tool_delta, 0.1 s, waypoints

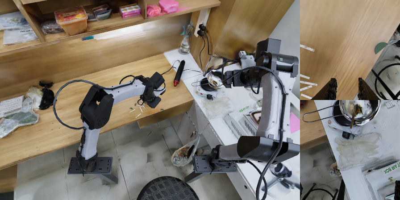R 373 549 442, 1 89 45, 100 -1 1, 94. L 17 799 484, 18 97 17, 76 -3 -65, 24. Camera 857, 0 84 54, 100 0 0

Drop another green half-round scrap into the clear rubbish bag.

R500500500 L464426489505486483501
